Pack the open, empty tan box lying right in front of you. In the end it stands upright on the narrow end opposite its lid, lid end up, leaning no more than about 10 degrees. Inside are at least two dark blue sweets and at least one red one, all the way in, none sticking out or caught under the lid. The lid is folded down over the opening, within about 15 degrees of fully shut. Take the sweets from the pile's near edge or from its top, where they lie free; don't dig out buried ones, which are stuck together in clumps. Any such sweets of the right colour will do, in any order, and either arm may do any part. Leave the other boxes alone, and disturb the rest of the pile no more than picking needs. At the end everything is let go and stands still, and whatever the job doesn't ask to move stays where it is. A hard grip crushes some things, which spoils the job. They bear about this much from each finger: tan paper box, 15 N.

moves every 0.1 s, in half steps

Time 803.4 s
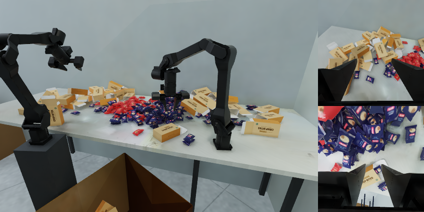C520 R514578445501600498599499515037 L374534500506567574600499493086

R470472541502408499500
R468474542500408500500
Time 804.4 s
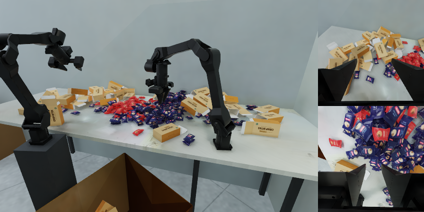C520 R505571457501600498547501588037 L374534500506567574600499493086

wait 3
R500524500519506503500
R502548499537510507500
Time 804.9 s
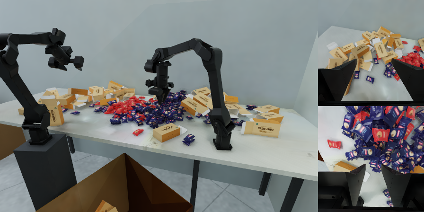C520 R505574456500600506548495587037 L374534500506567574600499493086

R502562501541510508500
R503562505537508509500
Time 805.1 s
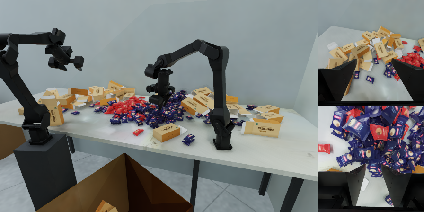C520 R506580456498598520552484584037 L374534500506567574600499493086

R502550508520504505500
R503538510507502502500
